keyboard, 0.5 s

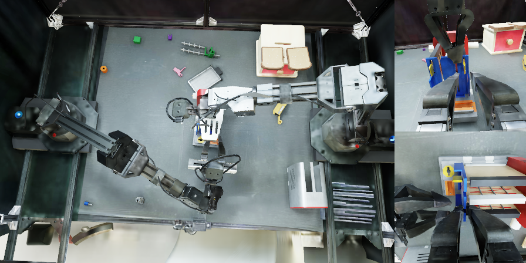R 42 917 267, -1 100 -1, 10 1 99, 4. L 51 939 234, 11 0 99, 99 3 -11, 16. Camera 1035, -1 97 26, 100 1 0

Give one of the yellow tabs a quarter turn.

R> x4 L> r1 w4
